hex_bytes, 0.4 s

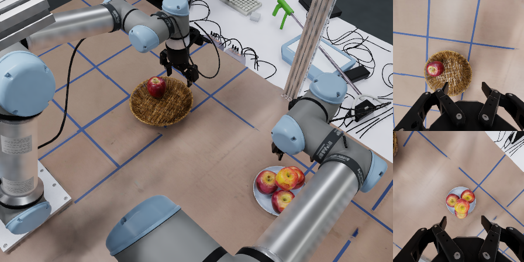R 286 859 490, 0 100 0, 100 0 -6, 88. L -61 902 837, 0 100 0, 80 0 -60, 88. Camera 1087, 0 83 56, 100 0 0

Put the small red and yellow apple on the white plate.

8048047FE800800800000800800800800800800000
